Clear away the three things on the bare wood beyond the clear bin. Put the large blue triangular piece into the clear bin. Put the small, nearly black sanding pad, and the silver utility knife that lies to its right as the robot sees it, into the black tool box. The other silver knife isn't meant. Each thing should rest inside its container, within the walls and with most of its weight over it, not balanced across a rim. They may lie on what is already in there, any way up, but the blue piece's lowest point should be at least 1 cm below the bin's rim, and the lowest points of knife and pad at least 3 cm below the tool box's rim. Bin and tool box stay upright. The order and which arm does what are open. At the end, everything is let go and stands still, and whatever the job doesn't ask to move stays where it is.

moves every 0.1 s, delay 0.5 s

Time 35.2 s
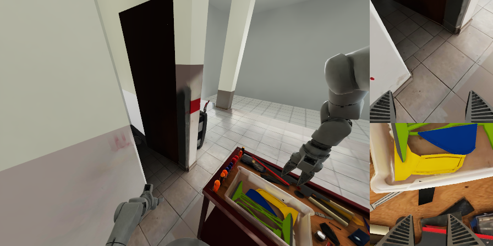C530 R643644338501600501442500582052e598499305 L446716350500587550600499502119e437612230 E500530

R500504497
hold
hold
R499505499
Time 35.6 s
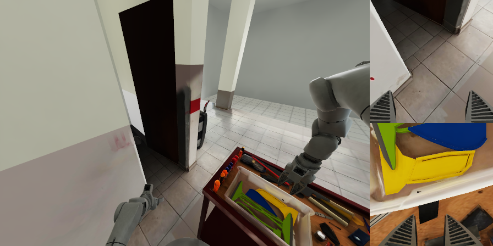C530 R641660335500600499451501587046e599509308 L446716350500587550600499502119e437612230 E500530

R499510499500502500500
R499513499
R500513499500502500500
R500508499
R501504498
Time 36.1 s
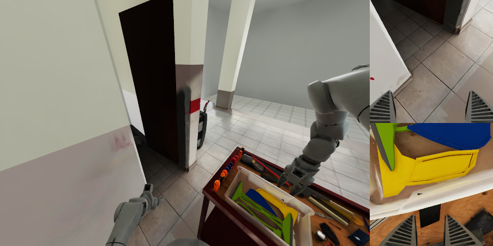C530 R641662334500600499451501587046e600511309 L446716350500587550600499502119e437612230 E500530

R501501499500500500495
R500500500500500500495
R500500501500500500491
R500500501500500500491
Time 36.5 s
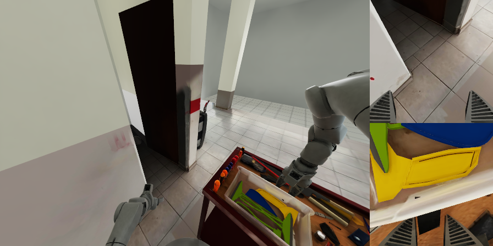C530 R640666334500600499453501588046e600514309 L446716350500587550600499502119e437612230 E500530

R499500500500500500491
R499500499500500500491
R500500500500500500491
R500499501500500500495
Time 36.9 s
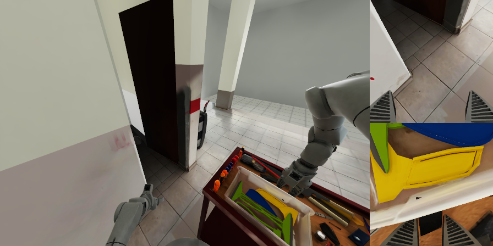C530 R641667334500600499454501589039e600514309 L446716350500587550600499502119e437612230 E500530

R500499501500500500495
R499500500500500500495
R499500500500500500506
R502494502
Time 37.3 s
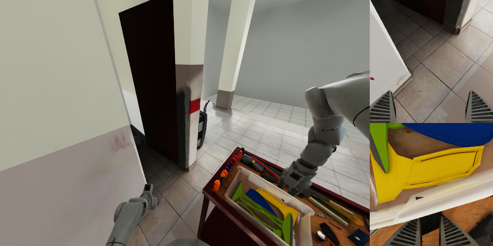C530 R641667334500600499454501589030e600514309 L446716350500587550600499502119e437612230 E500530

R504488504
R510473509
R515461513
R522447516
